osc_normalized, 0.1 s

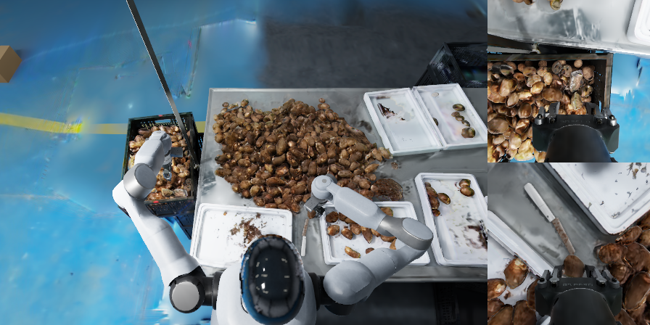R 397 -261 47, -1 0 -100, 73 69 -1, 46. L 578 453 114, 1 9 -100, -100 -10 -2, 56. Camera -93 42 1402, 50 2 -86, 1 -100 -2

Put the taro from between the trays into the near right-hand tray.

[-0.064, -0.069, 0.075, 0.009, -0.006, 0.076, 1.00, 0.000, 0.000, 0.000, 0.000, 0.000, 0.000, -0.10]
